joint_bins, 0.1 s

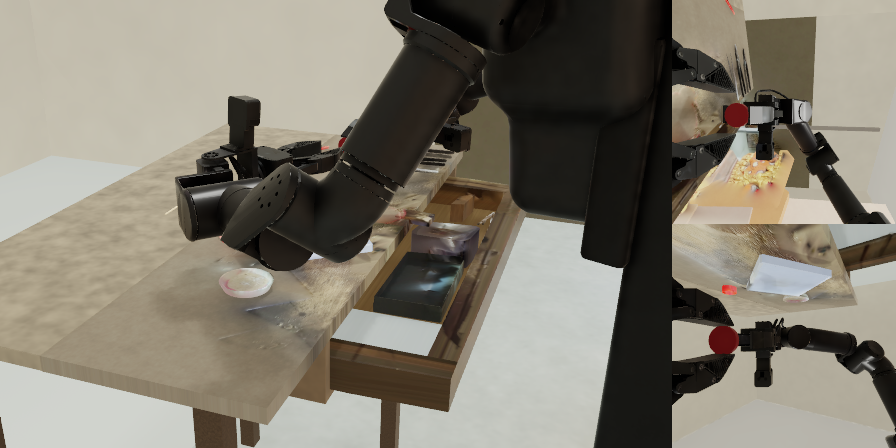R joints -54 -53 76 -82 53 -48 -37, 395 -42 140, 9 100 0, 0 0 100, 34. L joints -22 33 -33 -84 37 -8 -72, 402 11 141, -8 -100 0, -100 8 -1, 50. Camera -451 999 542, 60 -71 -38, -76 -65 1

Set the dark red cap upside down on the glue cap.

128 128 128 128 128 128 128 56 128 126 126 126 126 129 132 125
